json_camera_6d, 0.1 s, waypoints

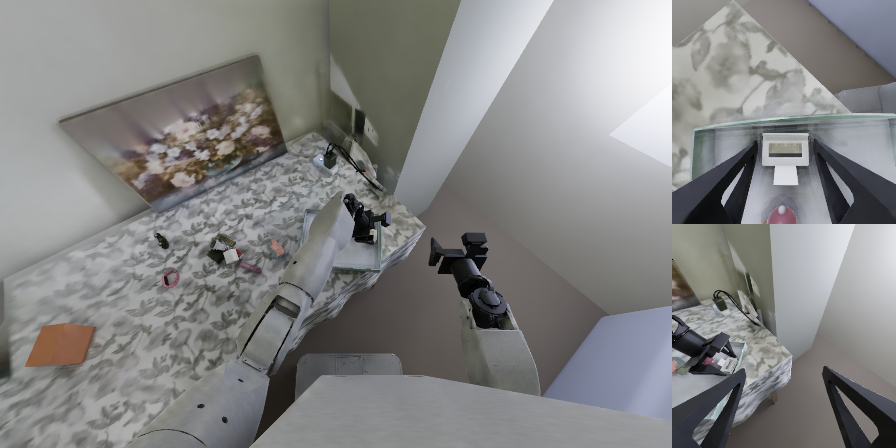R 320 50 668, 2 -63 78, 100 0 -2, 89. L 135 41 899, 50 50 71, -14 86 -50, 66. Base. Head 0 60. Camera 825, 0 -50 -87
{"right": {"position": [0.320, 0.050, 0.668], "rotation": [-0.011, -0.779, -0.627, 1.000, 0.005, -0.023], "gripper": 0.089}, "left": {"position": [0.135, 0.041, 0.899], "rotation": [0.854, -0.149, -0.498, -0.142, 0.856, -0.498], "gripper": 0.066}, "base": [0.000, 0.000, 0.000], "head": [0.000, 1.054]}

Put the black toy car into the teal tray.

{"right": {"position": [0.320, 0.049, 0.668], "rotation": [-0.011, -0.781, -0.625, 1.000, 0.005, -0.023], "gripper": 0.089}, "left": {"position": [0.135, 0.023, 0.869], "rotation": [0.852, -0.149, -0.502, -0.146, 0.853, -0.502], "gripper": 0.067}, "base": [0.000, 0.000, 0.000], "head": [0.000, 1.054]}
